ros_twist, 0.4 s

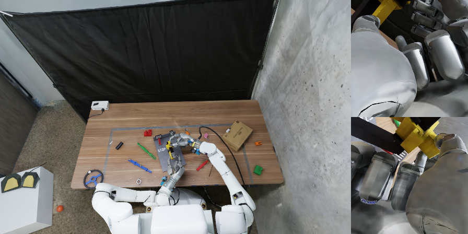R 518 30 194, -27 92 -27, -88 -13 46, 21, tips -39 -150 230, -39 -181 233, -13 -144 130, 6 -146 130, 25 -150 123. L 452 16 126, 94 25 23, 26 -97 2, 34, tips -37 141 236, -37 182 235, -12 143 138, 9 144 134, 28 149 125. Camera -86 2 1391, 56 -1 -83, -4 -100 -2

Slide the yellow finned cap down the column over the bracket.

right_twist: {linear: {x: 0.003, y: 0.003, z: -0.002}, angular: {x: 0.00, y: -0.02, z: 0.00}}
right_gripper: {position: 0.000}
right_thumb: {thumb_x: 0.000, thumb_y: 0.000, thumb_z: 0.000}
right_index: {index_x: 0.000, index_y: 0.000, index_z: 0.000}
right_middle: {middle_x: 0.000, middle_y: 0.000, middle_z: 0.000}
right_ring: {ring_x: 0.000, ring_y: 0.000, ring_z: 0.000}
right_little: {little_x: 0.000, little_y: 0.000, little_z: 0.000}
left_twist: {linear: {x: 0.000, y: 0.000, z: 0.000}, angular: {x: 0.00, y: 0.00, z: 0.00}}
left_gripper: {position: 0.036}
left_thumb: {thumb_x: 0.000, thumb_y: 0.000, thumb_z: 0.000}
left_index: {index_x: 0.000, index_y: 0.000, index_z: 0.000}
left_middle: {middle_x: 0.000, middle_y: 0.000, middle_z: 0.000}
left_ring: {ring_x: 0.000, ring_y: 0.000, ring_z: 0.000}
left_little: {little_x: 0.000, little_y: 0.000, little_z: 0.000}
